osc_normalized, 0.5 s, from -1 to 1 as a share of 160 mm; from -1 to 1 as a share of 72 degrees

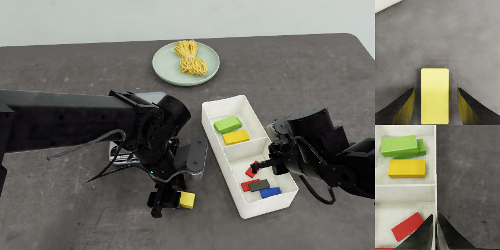R 301 -196 60, 67 12 -74, 18 -98 0, 5. L 242 15 23, -11 -31 -94, -96 29 2, 45. Camera -73 29 609, 65 -6 -76, -10 -100 0

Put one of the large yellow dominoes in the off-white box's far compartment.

[0.000, 0.000, 0.000, 0.000, 0.000, 0.000, 1.00, -0.008, -0.006, -0.009, -0.004, 0.002, -0.001, -0.02]
